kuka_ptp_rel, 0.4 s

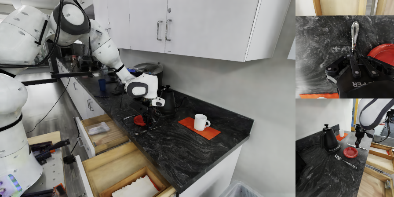R joints 36 43 -30 -111 34 145 -17, 598 66 219, -2 -1 -100, -2 100 -1, 11. Camera 176 -563 725, 51 78 -37, 84 -54 2

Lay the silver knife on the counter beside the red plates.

PTP_REL {A1 0.23, A2 0.01, A3 -0.14, A4 -0.02, A5 -0.17, A6 0.05, A7 0.29}
GRIP(38.1)
